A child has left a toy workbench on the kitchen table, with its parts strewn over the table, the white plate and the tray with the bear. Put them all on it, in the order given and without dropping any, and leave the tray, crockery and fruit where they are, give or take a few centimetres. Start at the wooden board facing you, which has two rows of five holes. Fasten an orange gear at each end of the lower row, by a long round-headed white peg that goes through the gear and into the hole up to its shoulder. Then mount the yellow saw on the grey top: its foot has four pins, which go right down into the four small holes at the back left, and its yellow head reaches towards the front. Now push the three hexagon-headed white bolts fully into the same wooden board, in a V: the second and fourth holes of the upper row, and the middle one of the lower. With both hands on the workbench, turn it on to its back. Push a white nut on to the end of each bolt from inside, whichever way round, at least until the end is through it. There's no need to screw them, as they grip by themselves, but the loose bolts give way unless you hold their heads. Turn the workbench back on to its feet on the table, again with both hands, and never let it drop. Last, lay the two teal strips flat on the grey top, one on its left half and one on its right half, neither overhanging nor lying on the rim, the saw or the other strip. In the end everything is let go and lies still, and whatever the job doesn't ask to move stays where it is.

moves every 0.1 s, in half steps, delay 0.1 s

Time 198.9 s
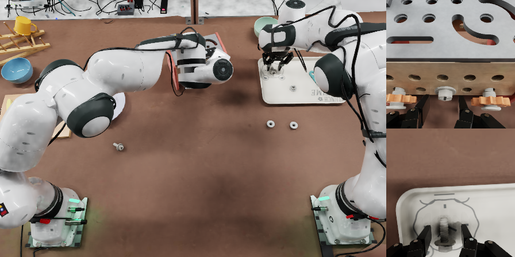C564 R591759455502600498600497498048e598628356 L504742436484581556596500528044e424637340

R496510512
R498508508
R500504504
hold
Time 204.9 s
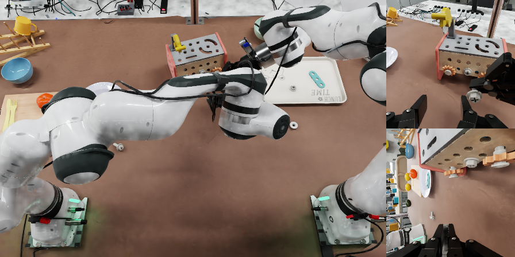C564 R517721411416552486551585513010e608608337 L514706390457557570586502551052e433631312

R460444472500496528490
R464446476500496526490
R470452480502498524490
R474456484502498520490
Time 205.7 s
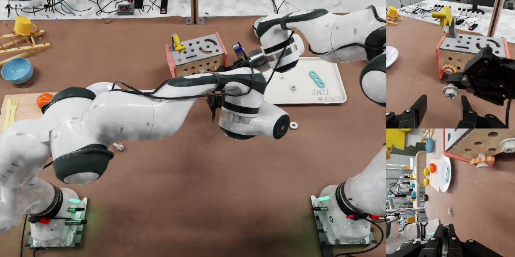C564 R508715404410540482538592514010e607608337 L513707390457558569586502551052e433631312

R482464494502500518490
R486466498502500514490
R490470500500500512490
R494472502500500512490
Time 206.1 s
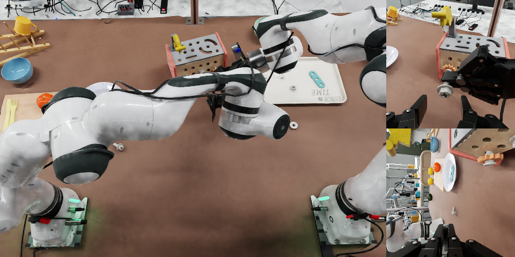C564 R506714402409537482535593514010e607608337 L513707390457558569586502551052e433631312

R496472504500500512490
R496472504500500510490
R496472504502500510490
R498476506502500508490
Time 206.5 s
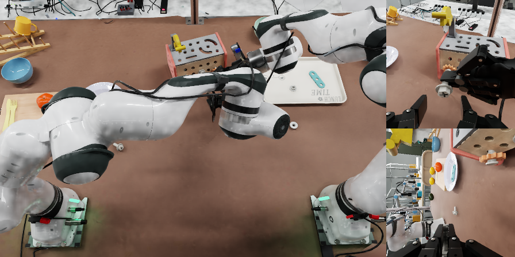C564 R505713402408536482534593514010e607608337 L514707390457558569586502551052e433631312

R498482504502500506490
R498486502
R498490502
R498494500
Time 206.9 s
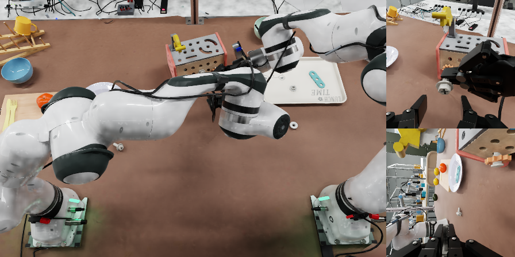C564 R505711403407532482530594514010e608608337 L514707390457558569586502551052e433631312

R498496500
hold
hold
hold
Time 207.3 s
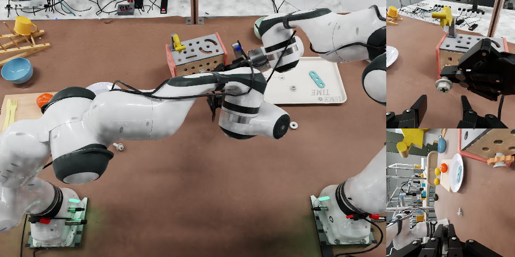C564 R505710403407532482530594515010e608608337 L513707390457558569586502551052e433631312

hold
L492508508
L486514516
L482520522502502500500
L482522524
L484520524
L490512520
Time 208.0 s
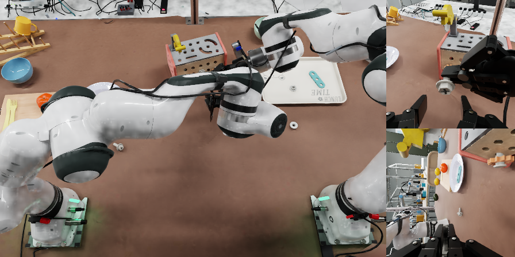C564 R505710403407532482530594515010e608608337 L511709391456558569586503552052e433631313

L492508518
L492506518
L492508520
L490510522504504498500
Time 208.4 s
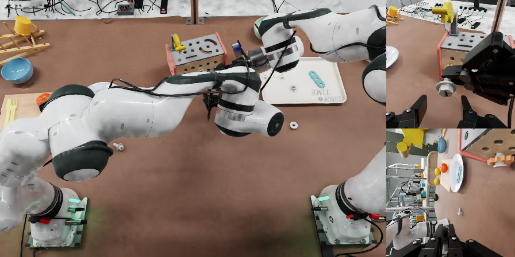C564 R505710403407532482530594515010e608608337 L510711392456558568586504552052e433630313

L494508520504504498500
L496504516506504498500
L500500514506504498500
L502498512506504496500
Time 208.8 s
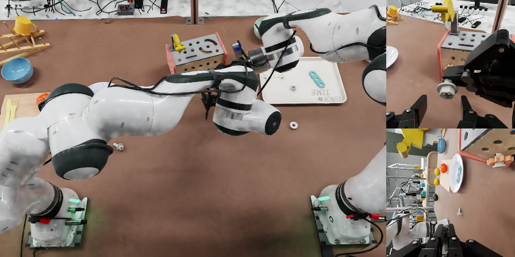C564 R505710403407532482530594515010e608608337 L509712394456558568586505552052e432630314

L502498512506504496500
L502498512506504496500
L500496512506502498500
L500496510
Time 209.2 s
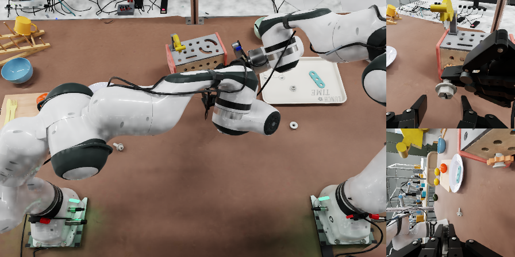C564 R505710403407533482530594515010e608608337 L509712394457558569586503551052e432629314

L500498506
hold
hold
hold
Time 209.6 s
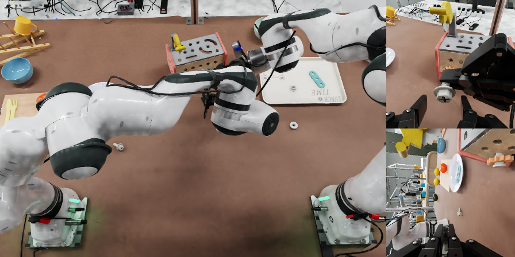C564 R505710403407533482530594515010e608608337 L509712395458557570586502551052e432629314

hold
hold
L502498500500500500460
L502498500500500500460
L502500500500500500460
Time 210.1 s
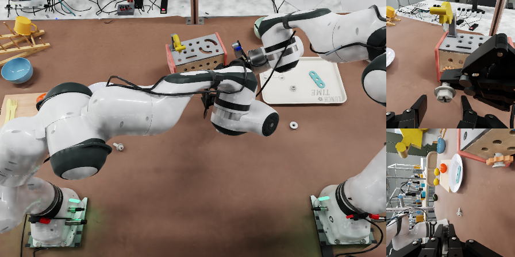C564 R505710403407533482530594515010e608608337 L509712395458557570586502550052e432629314

L502500500500500500463
L500500500500500500478
L498500500500500500481
L498500500500500500481
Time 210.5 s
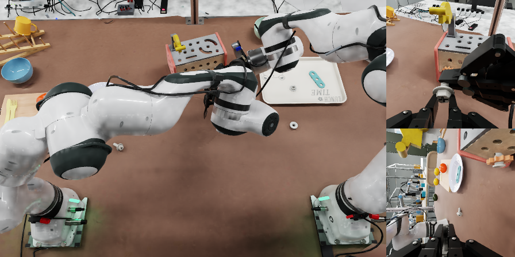C564 R505710403407533482530594515010e608608337 L509712395458557570586502550019e432629314

L498500500500500500481
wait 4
R502500500500500500535
R502500500500500500535
R502500500500500500535
R500500500500500500524
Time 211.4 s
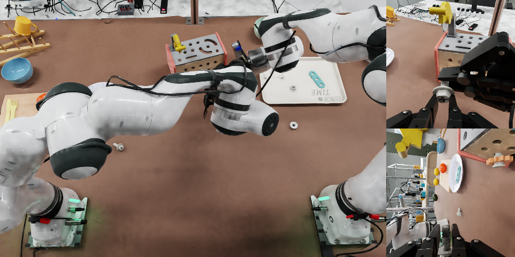C564 R505710403407533482530594515020e608608337 L509712395458557570586502550019e432629314

R500500498500500500512
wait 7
R524490504
R550480508
R580474510 L504516486498510504490
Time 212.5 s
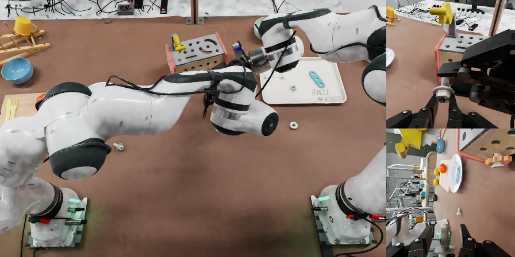C564 R506711403407533483531594515045e608607337 L509712395458557570586502550019e431629314

R602468509 L506530474498520508490
R600466505 L504536464496524512490
R602472497 L496540476496528514490
R602478491 L490538494496530516490
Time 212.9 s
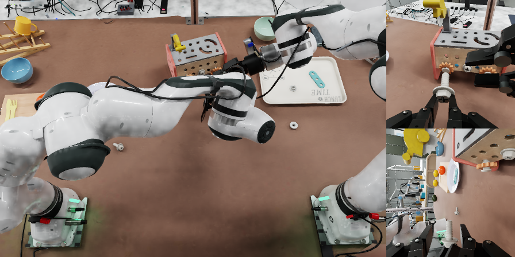C564 R518709406407533483531594515045e612606335 L510716393462557573590504543019e431628313

R594484486 L484534508494530516490
R596486487 L476534534494530516490
R600486489 L468532556492530516490
R594486488 L466528566494528514490
